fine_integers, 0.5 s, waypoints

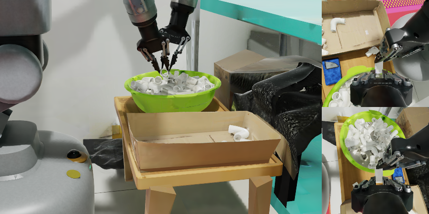R 396 2 178, 35 30 -89, 93 -18 31, 19. L 406 29 177, -27 -10 -96, -93 27 24, 19. Camera 186 -1129 477, 16 93 -33, 98 -17 0
39589,215,17758,22915,20073,7372,1927,40559,2939,17707,17465,-22630,-1249,1887

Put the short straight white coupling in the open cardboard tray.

39230,-2881,17635,23136,21010,7273,356,40563,4937,19411,17590,-22882,-1007,3387
